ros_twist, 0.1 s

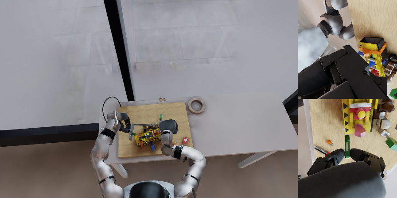R 346 -119 113, 6 -24 -97, 97 24 0, 10, tips -10 68 124, -10 86 122, -47 34 57. L 337 105 165, -65 -50 -57, 73 -22 -64, 15, tips 23 67 119, 27 89 124, 51 33 44. Camera -41 -21 1173, 49 0 -87, -3 -100 -2

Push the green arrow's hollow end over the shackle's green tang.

right_twist: {linear: {x: 0.000, y: 0.000, z: 0.000}, angular: {x: 0.00, y: 0.00, z: 0.00}}
right_gripper: {position: 0.000}
right_thumb: {thumb_x: 0.000, thumb_y: 0.000, thumb_z: 0.000}
right_index: {index_x: 0.000, index_y: 0.000, index_z: 0.000}
right_middle: {middle_x: 0.000, middle_y: 0.000, middle_z: 0.000}
left_twist: {linear: {x: 0.000, y: 0.000, z: 0.000}, angular: {x: 0.00, y: 0.00, z: 0.00}}
left_gripper: {position: 0.000}
left_thumb: {thumb_x: 0.000, thumb_y: 0.000, thumb_z: 0.000}
left_index: {index_x: 0.000, index_y: 0.000, index_z: 0.000}
left_middle: {middle_x: 0.000, middle_y: 0.000, middle_z: 0.000}
